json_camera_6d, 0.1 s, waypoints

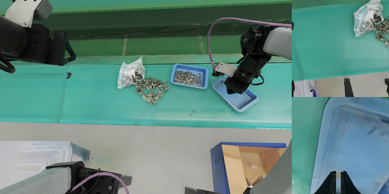R 332 -24 571, 8 50 86, 70 -65 31, 4. L -223 -102 351, 12 -1 99, 99 11 -12, 90. Camera 559, -8 -47 -88
{"right": {"position": [0.332, -0.024, 0.571], "rotation": [-0.711, -0.579, 0.399, 0.699, -0.645, 0.309], "gripper": 0.004}, "left": {"position": [-0.223, -0.102, 0.351], "rotation": [0.106, -0.994, -0.020, 0.987, 0.107, -0.118], "gripper": 0.090}}

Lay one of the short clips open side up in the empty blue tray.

{"right": {"position": [0.362, -0.029, 0.578], "rotation": [-0.956, -0.211, 0.202, 0.282, -0.850, 0.446], "gripper": 0.001}, "left": {"position": [-0.223, -0.102, 0.351], "rotation": [0.106, -0.994, -0.020, 0.987, 0.107, -0.118], "gripper": 0.090}}
